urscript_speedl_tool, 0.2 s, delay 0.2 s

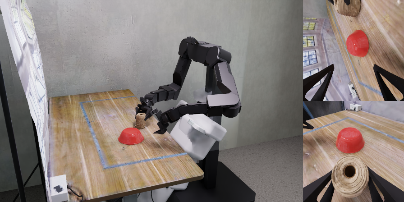R -71 753 1727, -35 53 -77, -91 0 42, 65. L -3 701 1508, -76 55 35, 50 83 -23, 98. Camera 824, 0 34 94, 100 0 0

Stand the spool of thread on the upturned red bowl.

speedl(in_tool([0.049, 0.005, -0.020, -0.01, 0.01, -0.01]), a=5) # right
rq_move(193) # right
speedl(in_tool([0.000, 0.000, 0.000, 0.00, 0.00, 0.00]), a=5) # left
rq_move(2) # left
